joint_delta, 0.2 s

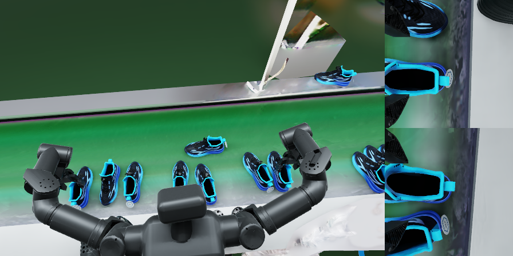R joints 57 -114 -33 -74 92 -72 -21, 327 -565 174, -15 -2 -99, -8 100 -1, 84. L joints 58 119 29 -66 -89 -71 25, 322 595 182, -18 1 -98, -2 100 1, 85. Camera -88 -48 1419, 51 -2 -86, -8 -100 -3

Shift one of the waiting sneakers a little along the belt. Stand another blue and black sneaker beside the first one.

R438569470335448499642505 L455450553387697458233501
